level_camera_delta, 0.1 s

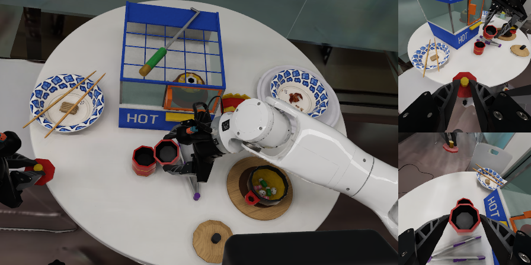R 73 754 416, -68 71 15, -5 -26 96, 55. L -183 731 341, 50 72 48, 69 1 -72, 16. Camera 856, 16 83 53, 98 -19 0

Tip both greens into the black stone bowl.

R484505503492505508460 L500500500500500500484
